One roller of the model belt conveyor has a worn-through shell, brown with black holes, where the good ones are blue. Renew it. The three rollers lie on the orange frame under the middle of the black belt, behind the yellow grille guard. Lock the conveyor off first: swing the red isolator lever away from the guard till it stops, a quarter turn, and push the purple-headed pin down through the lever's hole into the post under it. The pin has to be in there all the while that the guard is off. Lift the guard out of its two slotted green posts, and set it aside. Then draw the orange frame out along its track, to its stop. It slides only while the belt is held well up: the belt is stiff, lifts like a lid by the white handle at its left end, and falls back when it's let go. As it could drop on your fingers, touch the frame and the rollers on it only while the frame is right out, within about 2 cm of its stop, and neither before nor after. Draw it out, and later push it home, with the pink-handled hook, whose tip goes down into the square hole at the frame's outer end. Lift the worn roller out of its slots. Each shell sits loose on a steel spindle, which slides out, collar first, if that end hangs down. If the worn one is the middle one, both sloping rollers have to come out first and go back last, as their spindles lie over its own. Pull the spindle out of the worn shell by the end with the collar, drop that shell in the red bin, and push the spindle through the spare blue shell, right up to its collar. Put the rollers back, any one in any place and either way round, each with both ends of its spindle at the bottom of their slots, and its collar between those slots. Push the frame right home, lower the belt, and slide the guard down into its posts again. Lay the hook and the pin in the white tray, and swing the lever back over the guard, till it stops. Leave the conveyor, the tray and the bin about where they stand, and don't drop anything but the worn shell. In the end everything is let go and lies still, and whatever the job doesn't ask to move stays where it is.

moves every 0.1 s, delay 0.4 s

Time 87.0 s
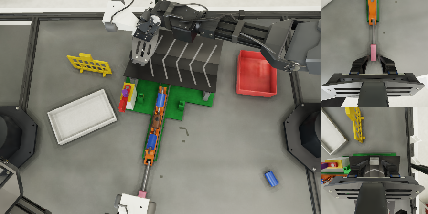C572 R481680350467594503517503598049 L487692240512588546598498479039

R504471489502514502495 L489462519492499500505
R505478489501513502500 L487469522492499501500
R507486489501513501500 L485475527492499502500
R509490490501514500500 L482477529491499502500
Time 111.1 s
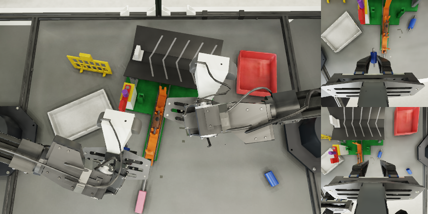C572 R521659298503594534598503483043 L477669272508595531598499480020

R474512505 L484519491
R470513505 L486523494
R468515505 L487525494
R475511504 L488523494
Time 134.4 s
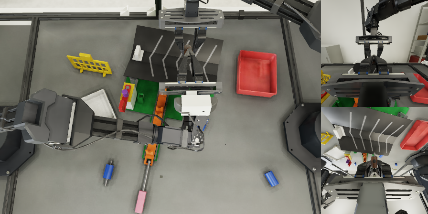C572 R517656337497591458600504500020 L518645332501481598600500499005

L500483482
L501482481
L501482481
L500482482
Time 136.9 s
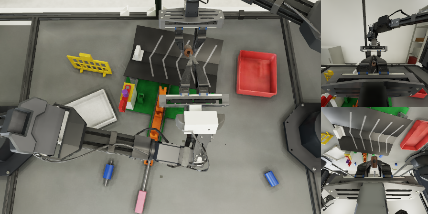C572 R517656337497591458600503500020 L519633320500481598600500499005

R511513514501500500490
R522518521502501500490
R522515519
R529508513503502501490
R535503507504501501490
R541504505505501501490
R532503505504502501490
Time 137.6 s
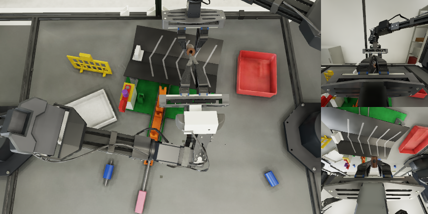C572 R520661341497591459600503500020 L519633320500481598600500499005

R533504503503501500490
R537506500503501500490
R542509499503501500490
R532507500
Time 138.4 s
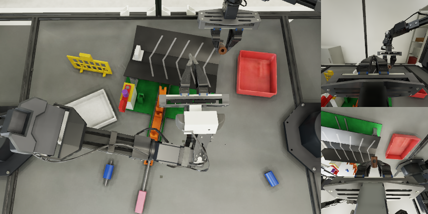C572 R542666345495594466600505498020 L519633320500481598600500499005

R531511493502500499490
R535513489502499499490
R540515487
R531512490501499499490
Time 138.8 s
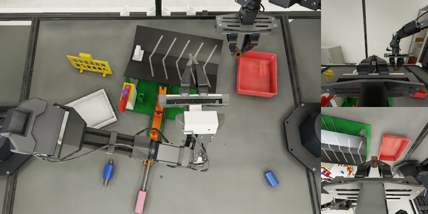C572 R554668343495595470600505498020 L519633320500481598600500499005

R524516492501499499490
R520520492
R519521492
R516517493500500498490
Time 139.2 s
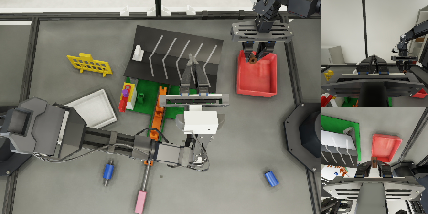C572 R564672340495596472600505500020 L519633320500481598600500499005

R510516495
R507515496
R505514497
R505515497
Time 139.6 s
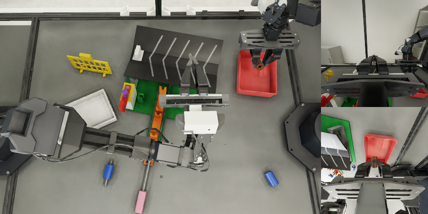C572 R570677338496596474600505501020 L519633320500481598600500499005

R505515497
R505515496
R505515496
R505512496
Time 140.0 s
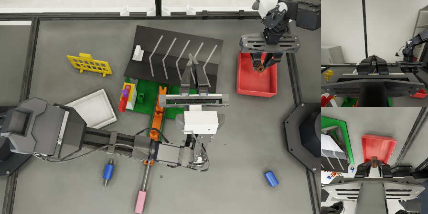C572 R571680338496597475600505501020 L519633320500481598600500499005

R504509496
R505508496
R505507496
R505507496
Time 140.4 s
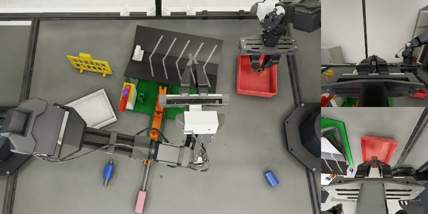C572 R571683338496597476600505501020 L519633320500481598600500499005

R505507496
R505507496
R505506496
R505506496
R504504498
R503504497
R503504497
R503504497
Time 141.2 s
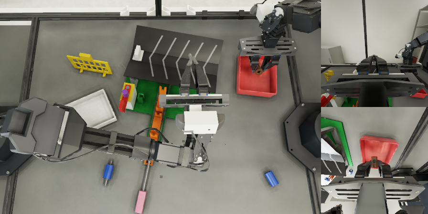C572 R572684338496597475600504501020 L519633320500481598600500499005

R503504497
R503504497
R503503498
R501502499
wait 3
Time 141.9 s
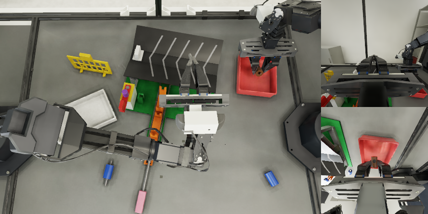C572 R572685337497596474600503501020 L519633320500481598600500499005

hold
R501500500500500500527
R501500500500500500527
R501500500500500500521
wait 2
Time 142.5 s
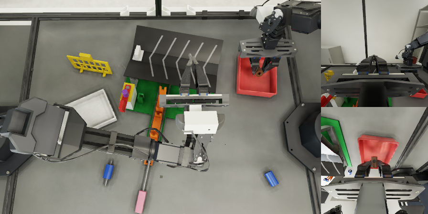C572 R572685337497596474600503501022 L519633320500481598600500499005

hold
hold
R500495500
R500492500
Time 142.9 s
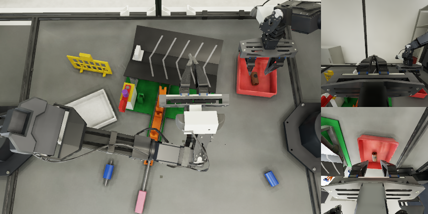C572 R572685337497596473600503501045 L519633320500481598600500499005

R499480501
R498469502
R498469489502498502500
R498473476502496502500
R498482475502496501500
R499490469501495500500
R501496464500494500500
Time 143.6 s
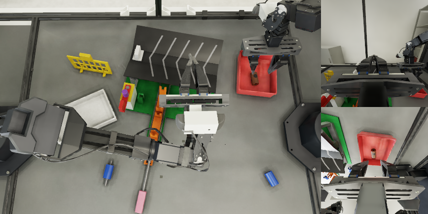C572 R573680335498596472600502501045 L519633320500481598600500499005

R501497460500493501500
R501498458500493501500
R500498458500493500500
R500499458500493500500
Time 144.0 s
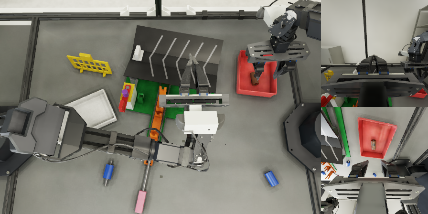C572 R574674327499596474600503506045 L519633320500481598600500499005

R501499458500493500500
R502500458500493500500
R502500459500493501500
R502500458500493500500
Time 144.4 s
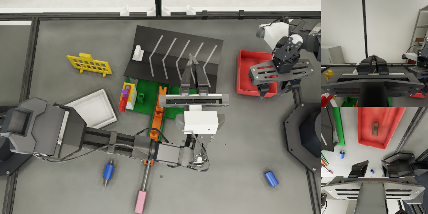C572 R574674312501596474599503515045 L519633320500481598600500499005

R502500457500493500500
R502499458500493500500
R502500458500493500500
R503500458500493500500
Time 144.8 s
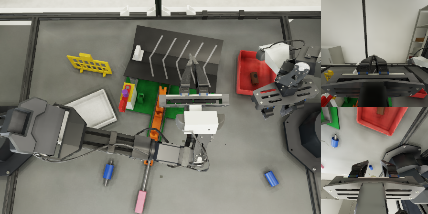C572 R575674298503597474597504523045 L519633320500481598600500499005

R502500458499493500500
R503500459499493500500
R503500462500494499500
R503501468500494499500
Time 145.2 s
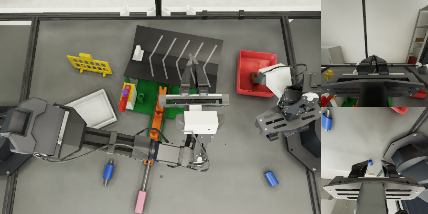C572 R575674283504597475595504530045 L519633320500481598600500499005

R501500473500495500500
R499499481
R497502486
R496505489499499500500
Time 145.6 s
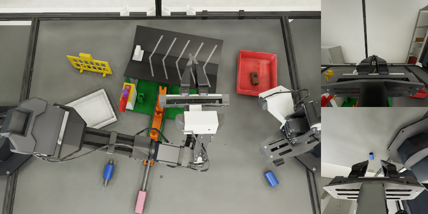C572 R577674270506597475592504538045 L519633320500481598600500499005

R497506490
R499506491500498500500
R500507492
R501507492
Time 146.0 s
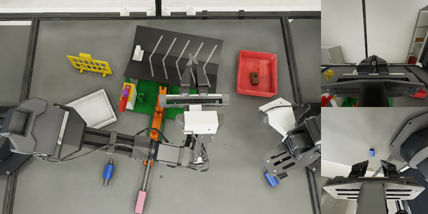C572 R577675264507597475591504541045 L519633320500481598600500499005

R502508493
R502506494
R501504496
R501502497
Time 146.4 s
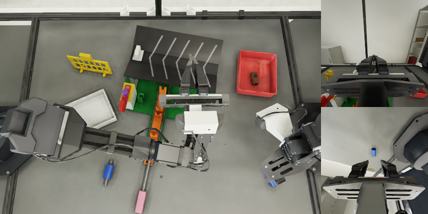C572 R576677261506597475590505543045 L519633320500481598600500499005

R502502498
R502502498
R502502498
R501501498
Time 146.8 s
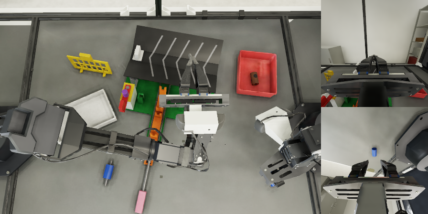C572 R576678260506597475590505543045 L519633320500481598600500499005

R502501498
R502501498
R502501498
R501501498
R501501498
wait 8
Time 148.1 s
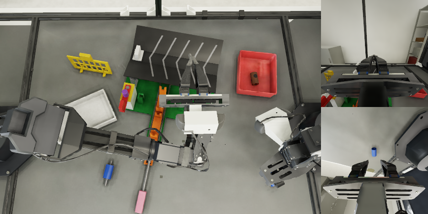C572 R577679260507597475590505543045 L519633320500481598600500499005

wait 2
R499503499
R499506499
R501515497
R502523496
R502518497
R502516498
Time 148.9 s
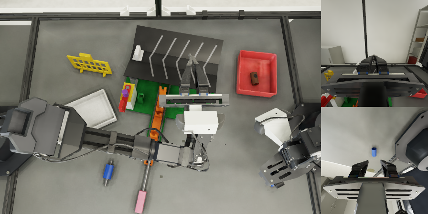C572 R576679259507597475590504543045 L519633320500481598600500499005

R502516499
R503514500
R503512500
R503511499
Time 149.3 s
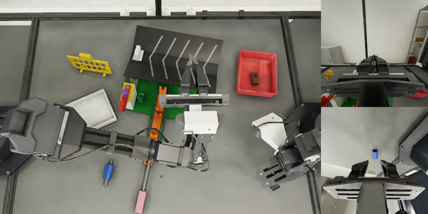C572 R576685258507597475591505542045 L519633320500481598600500499005

R503511499
R503508500
R503508501
R503508501
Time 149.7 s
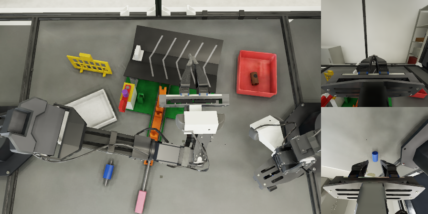C572 R576689258507597475591505542045 L519633320500481598600500499005

R504509500
R503509500
R503507500
R503504501
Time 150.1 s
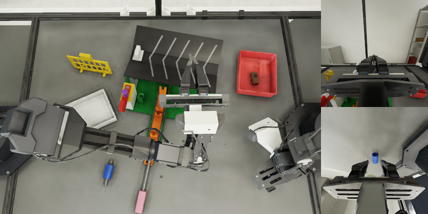C572 R576692257507597475591505542045 L519633320500481598600500499005

R504502501
R503501501
R503501501
R503501501
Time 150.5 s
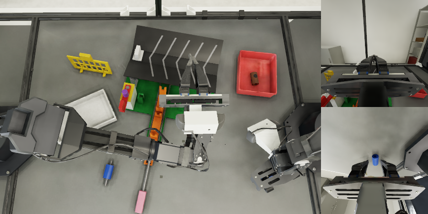C572 R576694257507597475591505542045 L519633320500481598600500499005

R503501502
R503501501
R503501501
R503501502
R503502502
R503501501
R502501501
R503502503 L499502501498500502496
R504503504 L498502503496499504496
R504503504500499499460 L496505507491499508496
R503502503500499499460 L494508511488498511496
R502501503500500500468 L492509514486497513496
R502501503500500500480 L491511516485497515496
R502501503500500500480 L490511517484497515496
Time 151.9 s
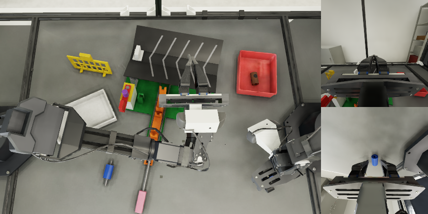C572 R577695257507597475590505543038 L518634320500484599600503500005

R501501503500500500480 L489511517483497514496
R501501503 L489513513483498514496
R501501503 L489514512483499514496
R502496503 L489514510482500513496
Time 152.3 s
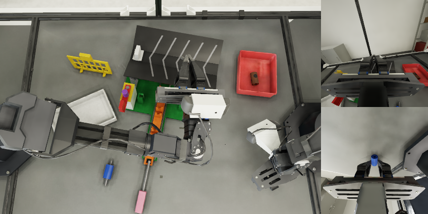C572 R577695257507596475590504543021 L516637324499501600598520501005

R502491503 L489514509482500513496
R500478502 L489515507482500512496
R498468501 L489515505482501512496
R485464505504502503490 L490514503483502511496
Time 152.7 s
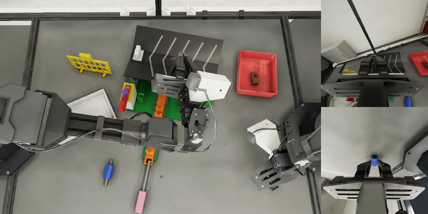C572 R577695257507596475590504544021 L513641328495522597593537496005

R475466509508503506490 L491515501483503510496
R476474509508502506490 L493511501488502507496
R472479512511502508490 L493510501488502506496
R466482515513502509490 L493511499486503506496
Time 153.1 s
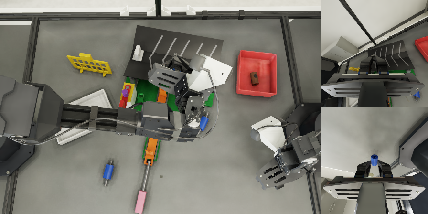C572 R578688258508597476590503543021 L510646329491542590585550485005

R468484512512501509490 L493510499488502505496
R467484513513501509490 L493511499487503505496
R465483514514502509490 L493511497486504506496
R468485513513501508490 L494509497488503505496
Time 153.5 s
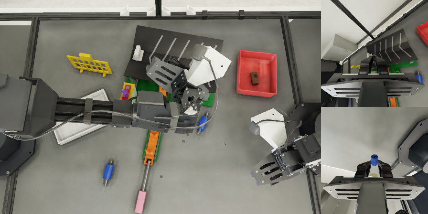C572 R570680262501599487592504540021 L508650329490556582579555473005

R467484513513501509490 L494510496487503504496
R464482514514502510490 L494511494486505504496
R467483512513502509490 L495508495488504503496
R466483513514502509490 L496508494487505503496
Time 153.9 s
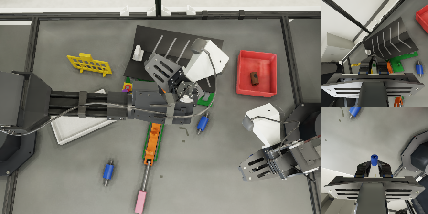C572 R559675268492600503593506537021 L506653327489568572573555460005

R463482515515502510490 L496509492485506503496
R467483513513501509490 L496508493487505502496
R467482513513501509490 L496508492487505501496
R464479514514502510490 L497508490486506501496
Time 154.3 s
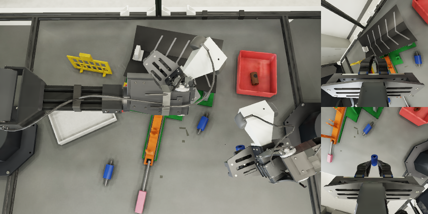C572 R549670273483597519593509535021 L505656325489578561568551447005

R468481512513502509490 L497507491488505501496
R467481513514502509490 L498506491487505500496
R463479514515502510490 L499505488485506499496
R467480512513501509490 L499504490487506499496
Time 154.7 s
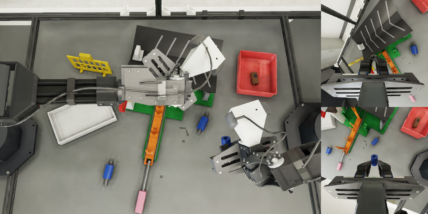C572 R538666278476590535593512534021 L504658321491587548562543434005

R467480513513502509490 L500504489487506498496
R464478516514503511490 L501503487486507497496
R468479515513502510490 L501503489488506497496
R480484510508501507490 L502501487487506496496
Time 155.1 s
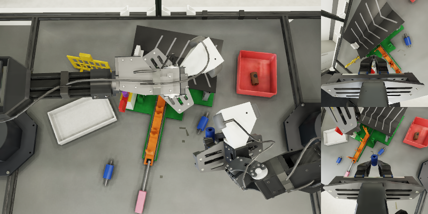C572 R527661283470581551593514533021 L503659317495594534556531423005

R490488506504501504490 L503500484484508495496
R494490504501501503490 L505496481482509492496
R496490503500501503490 L506494482482509491496
R496491503 L508492482483509489496
